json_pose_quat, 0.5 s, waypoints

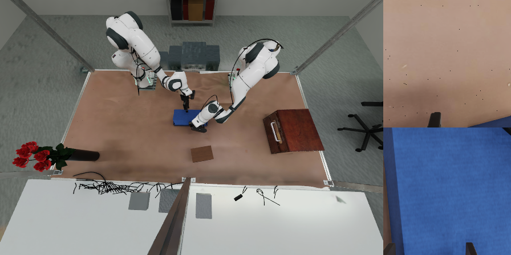R 356 -26 83, 52 16 -84, 85 -11 51, 70. L 542 20 86, 13 -41 -90, -6 -91 40, 0. Camera 854 35 1063, -31 -2 -95, -2 100 -1
{"right": {"position": [0.356, -0.026, 0.083], "rotation": [0.123, 0.701, 0.654, 0.255], "gripper": 0.070}, "left": {"position": [0.542, 0.020, 0.086], "rotation": [0.208, 0.975, -0.018, 0.070], "gripper": 0.000}}

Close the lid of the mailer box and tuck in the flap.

{"right": {"position": [0.368, -0.016, 0.063], "rotation": [0.113, 0.701, 0.657, 0.253]}, "left": {"position": [0.522, 0.024, 0.086], "rotation": [0.200, 0.977, -0.021, 0.075]}}
